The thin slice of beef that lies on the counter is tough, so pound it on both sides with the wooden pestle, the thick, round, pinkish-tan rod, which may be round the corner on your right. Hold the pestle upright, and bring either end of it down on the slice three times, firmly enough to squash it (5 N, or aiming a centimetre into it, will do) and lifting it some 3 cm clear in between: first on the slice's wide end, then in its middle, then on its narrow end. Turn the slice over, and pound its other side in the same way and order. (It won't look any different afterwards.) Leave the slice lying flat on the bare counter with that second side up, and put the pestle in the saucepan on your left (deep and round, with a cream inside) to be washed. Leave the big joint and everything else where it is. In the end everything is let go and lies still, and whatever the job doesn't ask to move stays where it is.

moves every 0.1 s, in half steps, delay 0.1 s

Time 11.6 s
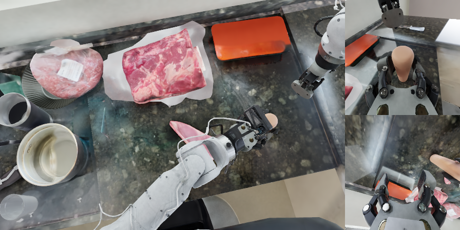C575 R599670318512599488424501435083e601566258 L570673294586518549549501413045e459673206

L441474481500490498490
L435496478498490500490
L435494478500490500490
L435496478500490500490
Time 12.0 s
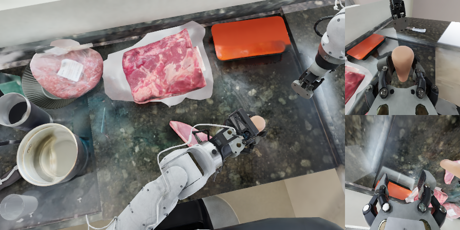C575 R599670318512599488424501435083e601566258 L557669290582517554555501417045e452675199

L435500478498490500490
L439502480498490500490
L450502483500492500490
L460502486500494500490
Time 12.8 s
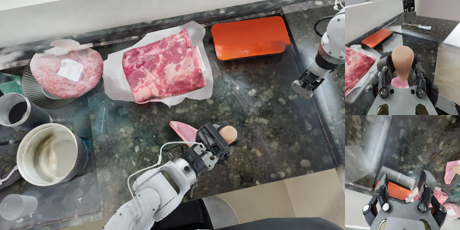C575 R599670318512599488424501435083e601566258 L540669284577518561562501422045e441675187

L483502495
L487498495
L486498497500498500490
L488498498
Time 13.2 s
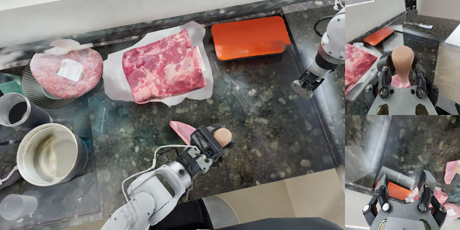C575 R599670318512599488424501435083e601566258 L537670284576518562563501423045e439675185

L489500496498498500490
L489500496
L494500499
hold
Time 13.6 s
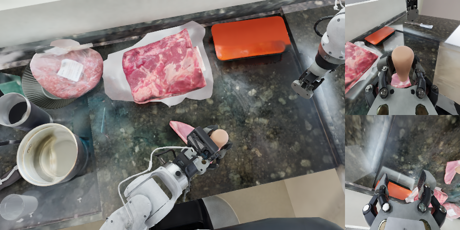C575 R599670318512599488424501435083e601566258 L536670283575519563564500423045e438675183

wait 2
L500520498502498500490
L503536496
L503532494
L501524496
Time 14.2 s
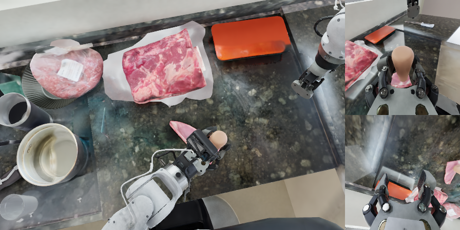C575 R599670318512599488424501435083e601566258 L536674283575519564565501424045e438675182

L500524498
L500530498
L500524498
L498522498
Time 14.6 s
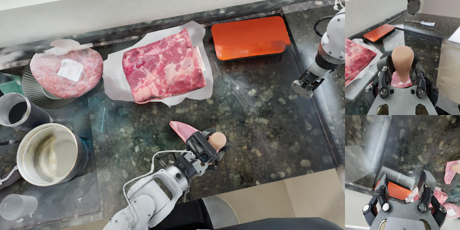C575 R599670318512599488424501435083e601566258 L536677283575517564565501424045e438675181

L498524498
L499524496
L497528495
L495534495
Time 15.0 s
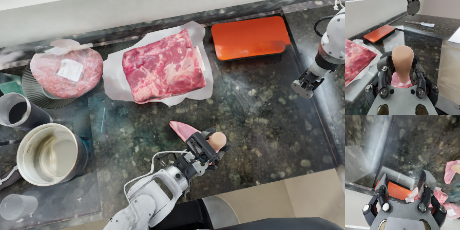C575 R599670318512599488424501435083e601566258 L536677283575515564565501424045e437675181

L495538495495500505490
L495540495495500505490
L495538493495500507490
L495538493493500507490
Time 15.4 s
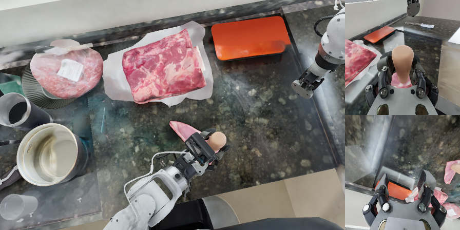C575 R599670318512599488424501435083e601566258 L536677283575514564565501424045e437675181

L495538493493500507490
L495538493493500507490
L495538493493500507490
L495538493493500507490
L495538493493500507490
L495538493493500507490
L499494496493500507490
L500448498493500507490
L483418515
L463400534
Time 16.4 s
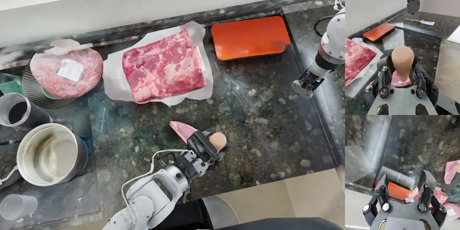C575 R599670318512599488424501435083e601566258 L535670283575520563564499423045e437675183

L447454545
L447500545
L457524535
L476540520
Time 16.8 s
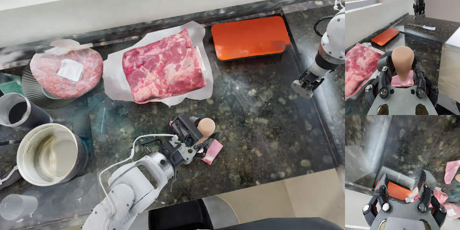C575 R599670318512599488424501435083e601566258 L525667291575518564565500424045e434674186

L488560510
L493552505
L496548497
L499552494
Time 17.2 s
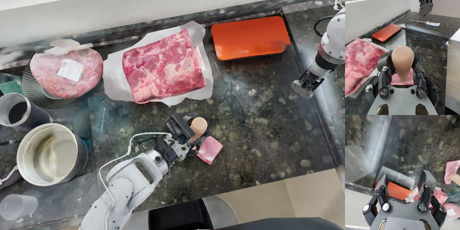C575 R599670318512599488424501435083e601566258 L524675292575517564565501424045e433674186

L497550493
L499538494
L501488496495500505490
L502440498495500507490
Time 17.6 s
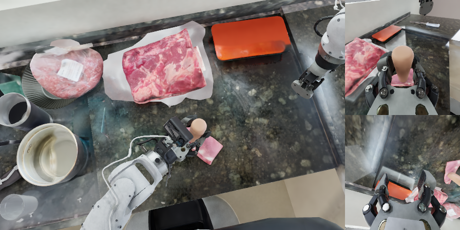C575 R599670318512599488424501435083e601566258 L523677292575518564565500424045e433674186

L485414514
L466406532
L450464541
L445506543
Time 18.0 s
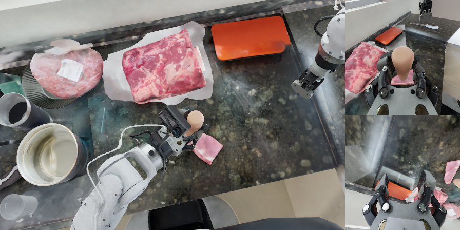C575 R599670318512599488424501435083e601566258 L518663296575518563564501424045e431673190

L460524529
L479538516
L490558508
L493552503
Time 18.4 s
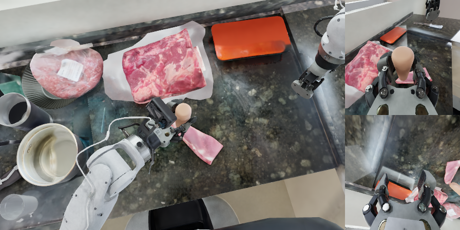C575 R599670318512599488424501435083e601566258 L512673301575518564565501424045e429672190

L498548498
L499552496
L497550493
L497538493
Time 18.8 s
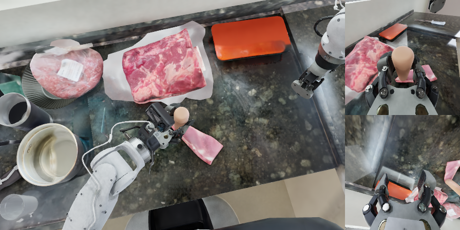C575 R599670318512599488424501435083e601566258 L512677301575515564565501424045e429672189

L499488496495500503490
L500438500493500505490
L504442501
L503466505
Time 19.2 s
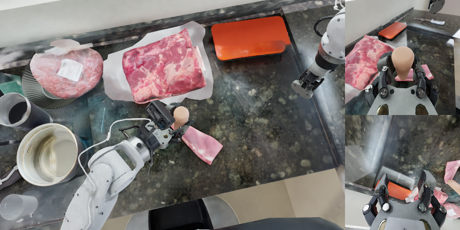C575 R599670318512599488424501435083e600566259 L512670301575519564565500424045e429672190

hold
hold
R477510494498498500500 L476482496
R454520487498496498500 L452466493
R459518488 L460470497
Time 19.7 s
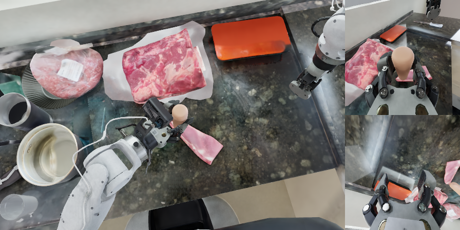C575 R594672316513598488425502434083e598566260 L507666300575519564565500424045e426671189

R459518488496494497500 L458480494
R448524486496494497500 L445480488
R436528482496492497500 L430480491
R438528482496494497500 L432482491
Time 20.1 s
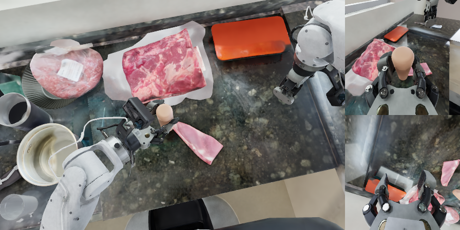C575 R583676314516598486428502431083e592566263 L496662298575519564565500424045e419668186

R438528482494494497500 L431492489
R438530482494492497500 L431498489
R439530480497492495500 L431500489
R437528480497494495500 L430498491
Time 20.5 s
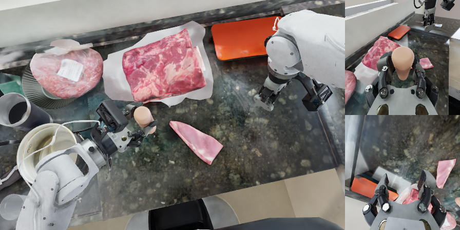C575 R572681311519597485431503428083e585568266 L484661296575519564565500424045e413664181

R437528480494494497500 L428500491
R438528482494494497500 L428502491
R440528485497494495500 L428502491
R440528485497492495500 L428502491
